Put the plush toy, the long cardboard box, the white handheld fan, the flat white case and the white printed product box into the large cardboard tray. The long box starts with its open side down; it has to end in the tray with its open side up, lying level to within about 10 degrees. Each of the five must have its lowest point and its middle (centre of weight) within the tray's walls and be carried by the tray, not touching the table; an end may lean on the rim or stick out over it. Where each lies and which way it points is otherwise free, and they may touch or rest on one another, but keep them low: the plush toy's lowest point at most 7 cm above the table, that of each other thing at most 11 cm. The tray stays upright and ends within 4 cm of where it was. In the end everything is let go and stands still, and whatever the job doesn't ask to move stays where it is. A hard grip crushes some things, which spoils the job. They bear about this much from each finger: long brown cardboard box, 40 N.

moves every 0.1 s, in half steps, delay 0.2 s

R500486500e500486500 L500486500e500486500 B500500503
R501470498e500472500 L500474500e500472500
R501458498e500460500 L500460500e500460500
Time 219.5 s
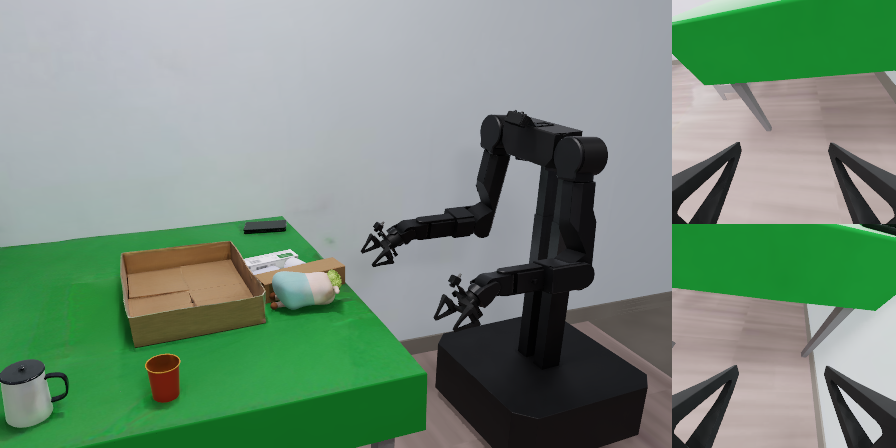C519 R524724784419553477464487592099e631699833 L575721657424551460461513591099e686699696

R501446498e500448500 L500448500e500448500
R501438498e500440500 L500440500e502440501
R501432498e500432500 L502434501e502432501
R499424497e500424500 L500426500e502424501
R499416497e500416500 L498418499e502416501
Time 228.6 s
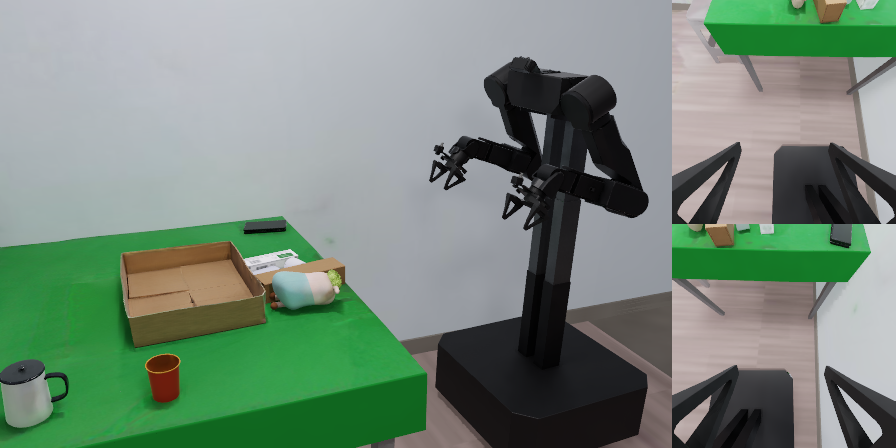C519 R587657796440576476463499593099e678648847 L629656693440576475462500593099e730648720

B519497503
B520496503
B520496502
B520496502
B520496502
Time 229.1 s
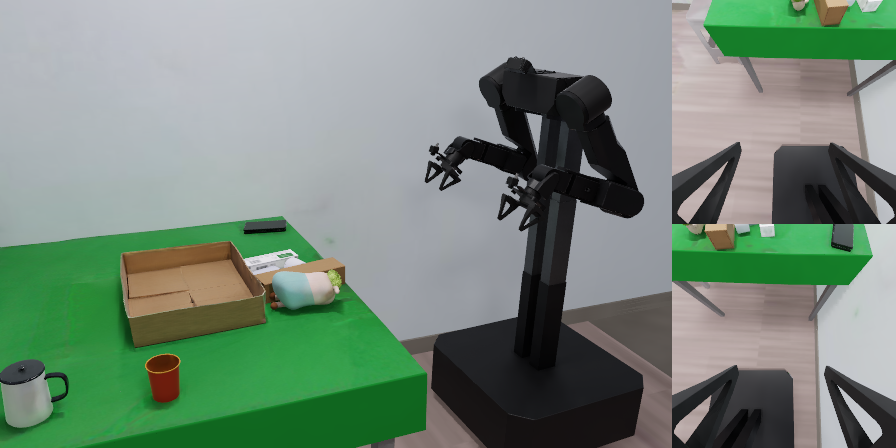C519 R582657793440576476462499593099e673648845 L624656691440576475462500592099e725648718

B520496503
B520496503
B520496503
B520496503
B520496503
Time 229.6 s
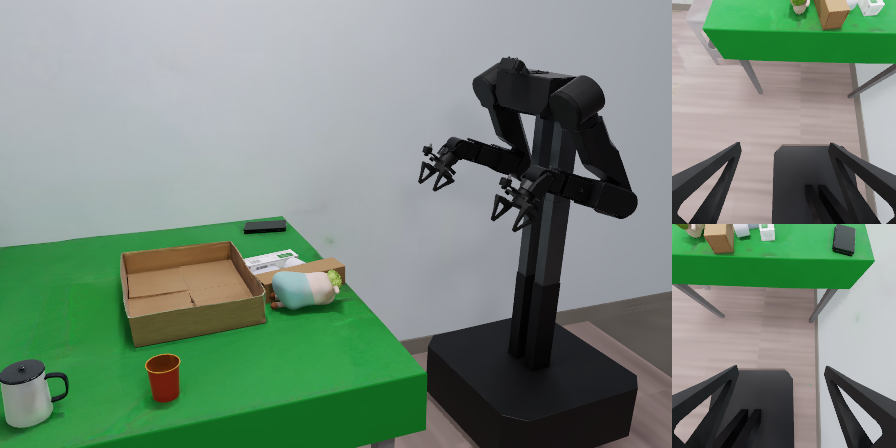C519 R576657791440576476462499592099e667648844 L619656690440576475461500592099e720648717

B520496502
B520496502
B520496502
B520496503
B520496503
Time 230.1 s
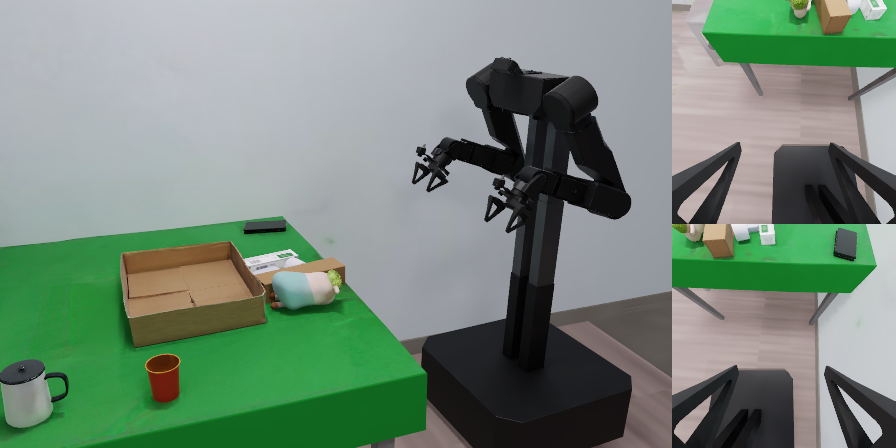C519 R570657789440576475461499592099e660648842 L613656687440576474461500592099e714648716

B520496503
B520496503
B520496502
B520496502
B520496503
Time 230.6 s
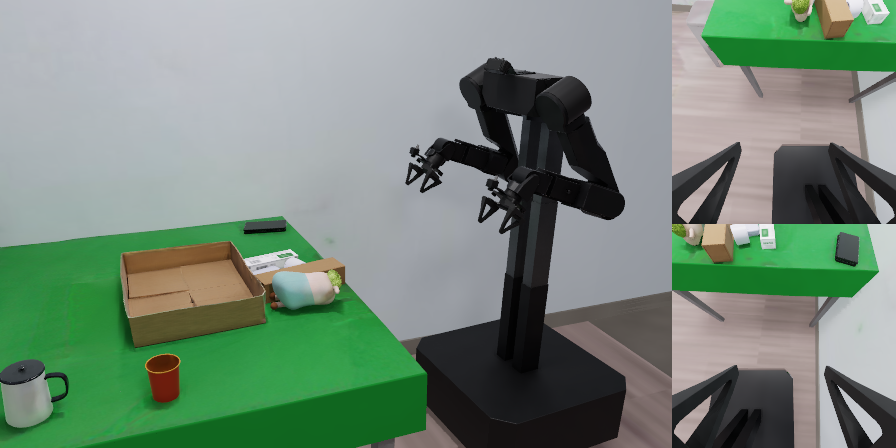C519 R564657787440576475460499592099e654648840 L608656685441576474460500592099e709648715

B520496503
B520495503
B520495503
B520495502
B520496502
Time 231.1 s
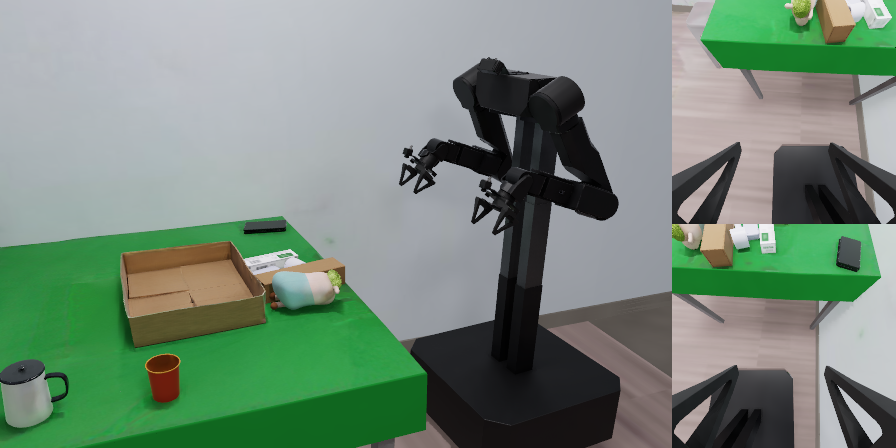C519 R558657784440576474460499592099e647648838 L603656683441576474459500591099e703648713

B520496502
B520496503
B520496503
B520496503
B520496503
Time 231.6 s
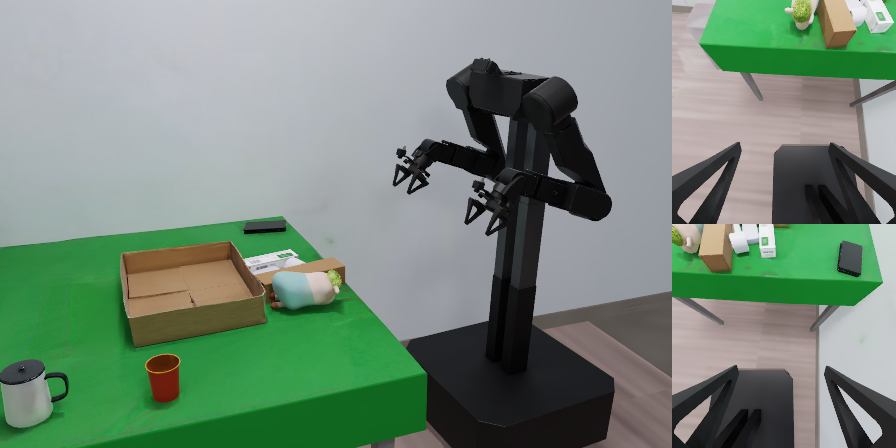C519 R552657782441576474459499591099e641648837 L597656681441576473459500591099e697648712

B520496502
B520496502
B520496503
B520496503
B520496503
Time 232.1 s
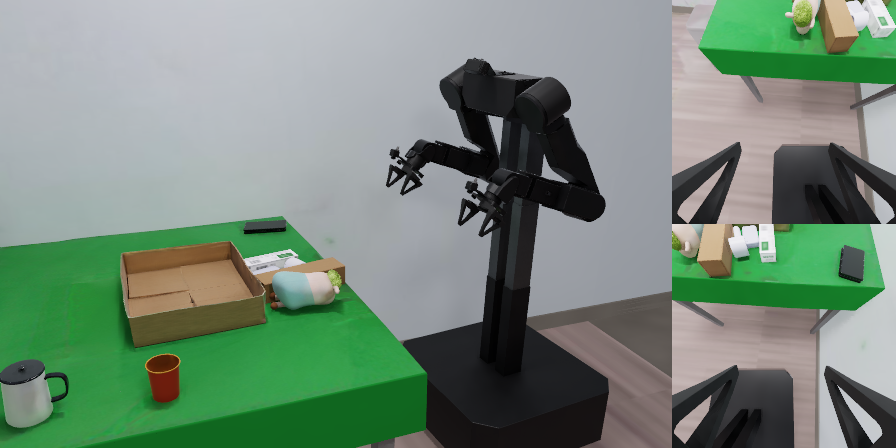C519 R546657780441576474459499591099e635648835 L592656679441576473458500591099e692648710

B520496503
B519496502
B519496502
B519496502
B520496503
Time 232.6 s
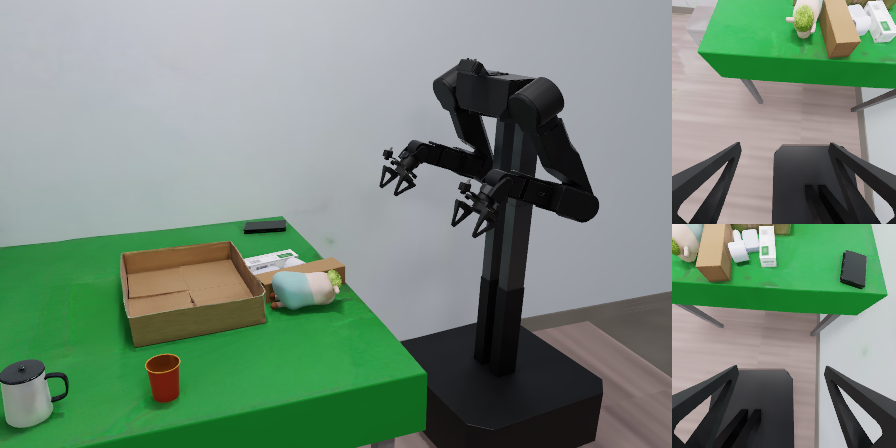C519 R540657777441576473458499591099e628648833 L587656677441576472458500591099e687648709

B520496503
B520496503
B520496503
B520496503
B520496503
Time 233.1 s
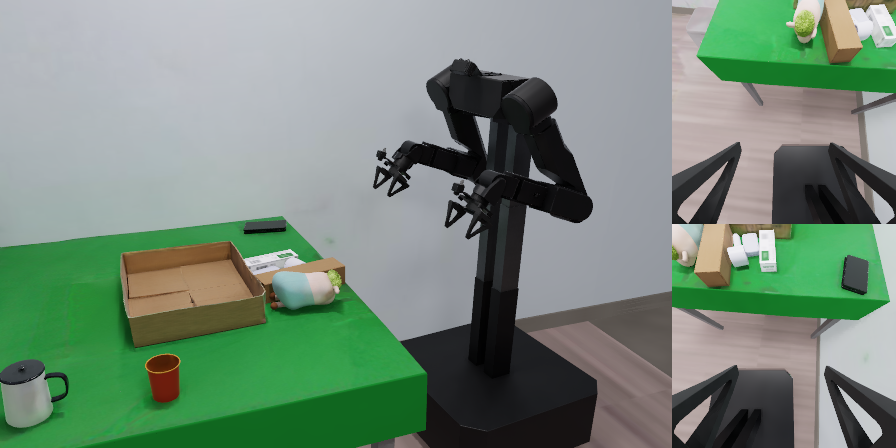C519 R534657775441576473457499590099e622648831 L582656675441576472457500590099e681648707

B520496502
B520496502
B520496502
B520496503
B520495503
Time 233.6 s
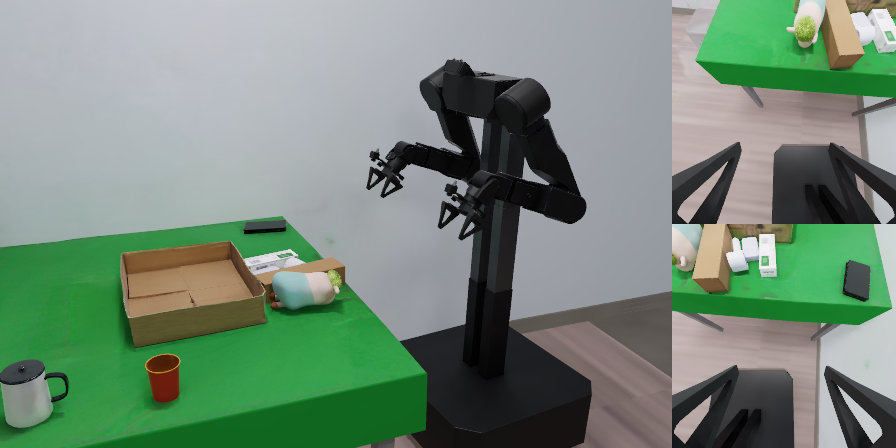C519 R528657772441576473457499590099e616648829 L576656673442576472456500590099e676648706

B520495503
B520495502
B520496502
B520496503
B520496503
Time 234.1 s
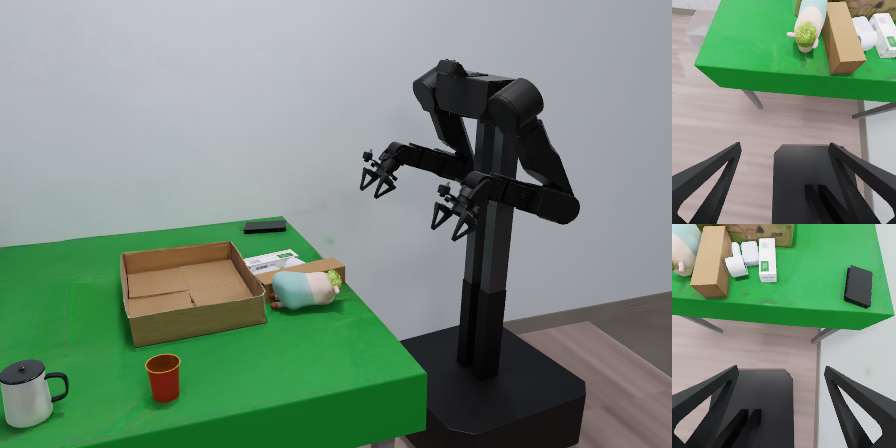C519 R522657770441576472456499590099e610648827 L571656671442576471456500590099e670648704

B520496503
B520496502
B520496502
B519496502
B519496503
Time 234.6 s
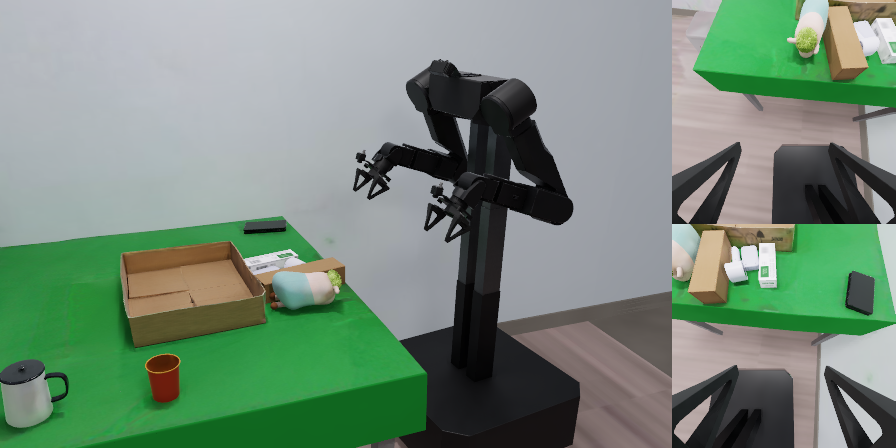C519 R516657767442576472456499590099e603648825 L566656668442576471455500589099e665648703

B519496503
B520496503
B520496503
B520496502
B520496502
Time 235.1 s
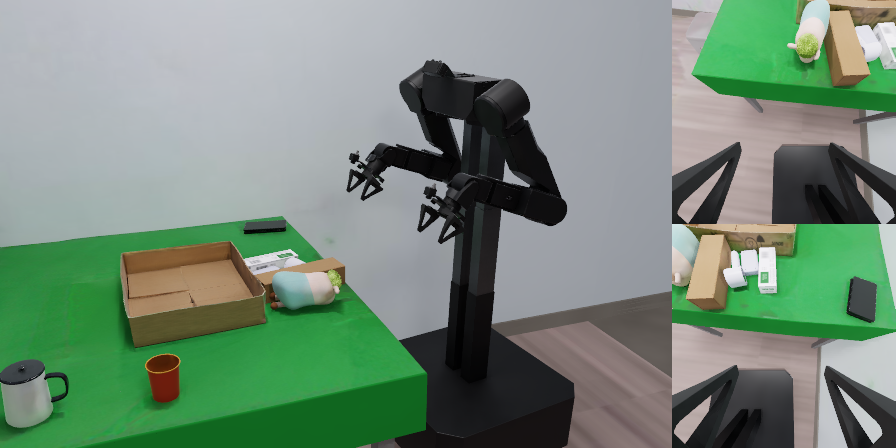C519 R511657765442576471455499589099e597648823 L561656666442576471455500589099e659648701

B520496502
B520496503
B520496503
B520496503
B520496503
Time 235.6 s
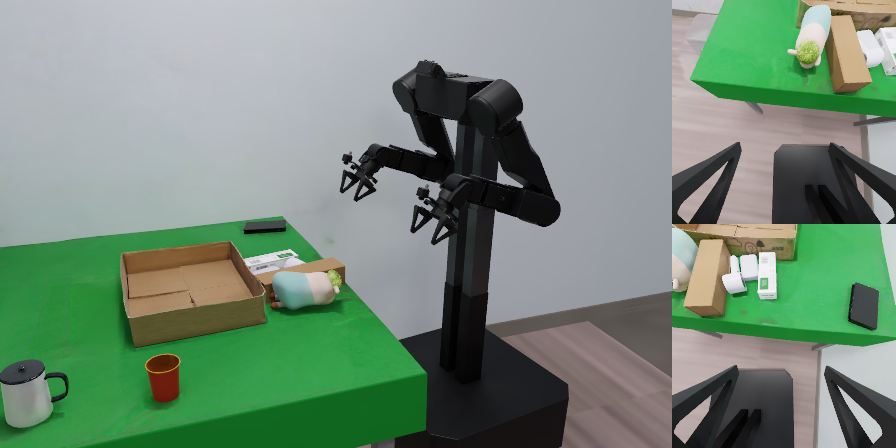C519 R505657762442576471454499589099e591648821 L555656664442576470454500589099e654648699

B520496502
B520496502
B519495502
B519495503
B519495503
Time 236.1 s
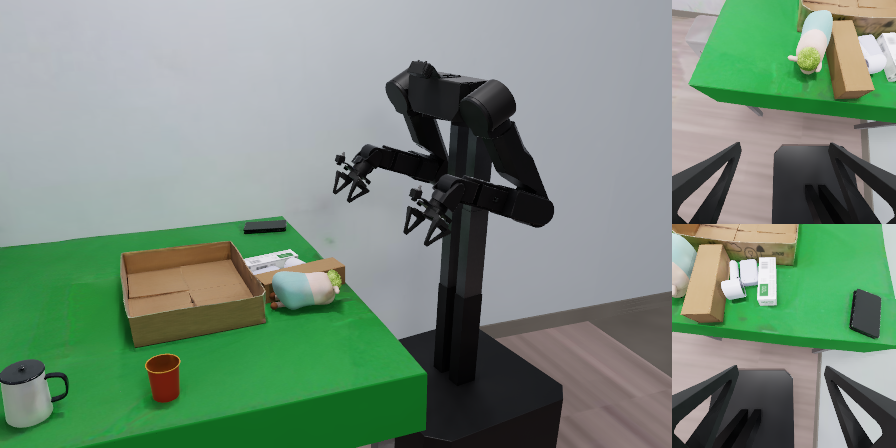C519 R499657759442576471454499589099e585648819 L550656661443576470454500589099e648648697

B520496503
B520496503
B520496502
B520496503
B520496503
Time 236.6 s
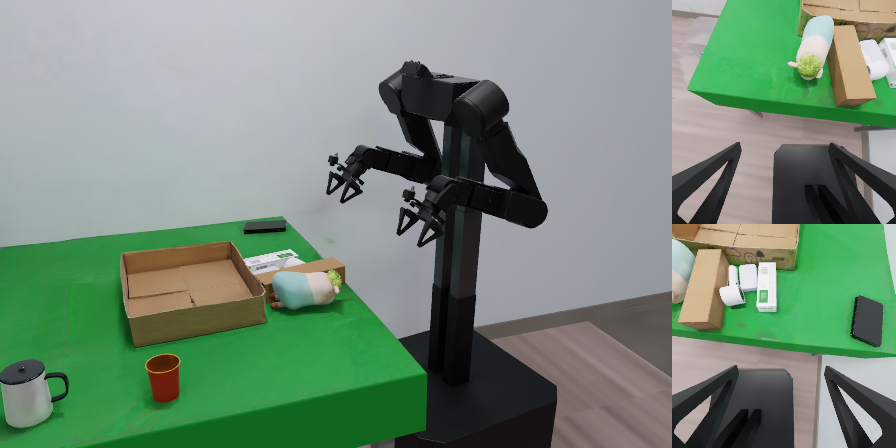C519 R493657757442576470453499588099e579648817 L545656659443576469453500588099e643648696

B520496503
B520496502
B520496502
B520496502
B520496503
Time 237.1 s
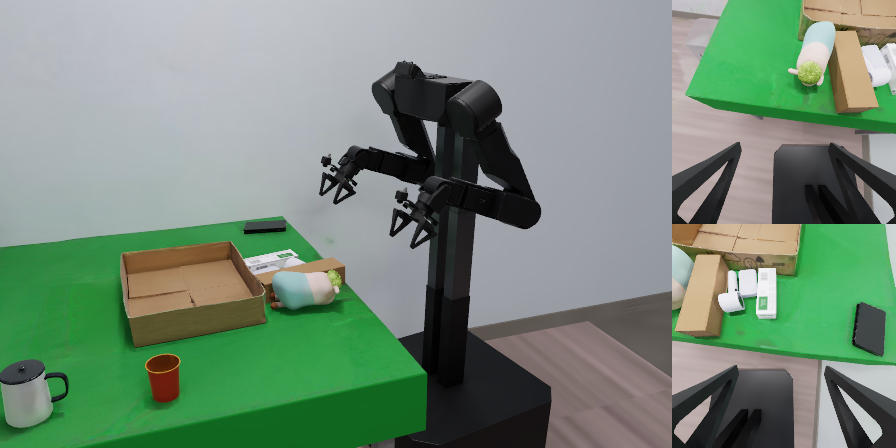C519 R487657754443576470453499588099e572648815 L540656657443576469452500588099e638648694

B520496503
B520496503
B520496502
B519496503
B519496503
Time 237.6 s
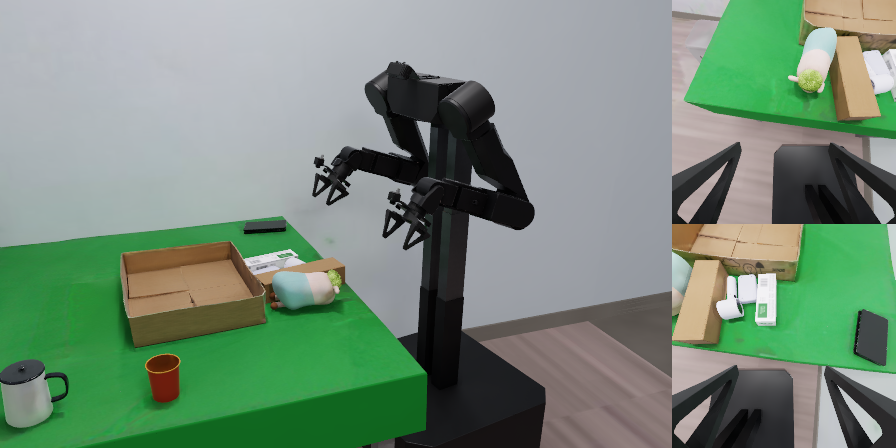C519 R481657751443576470452499588099e566648812 L535656654443576469452500588099e632648692

B519496503
B520496502
B520496502
B520495502
B520495503
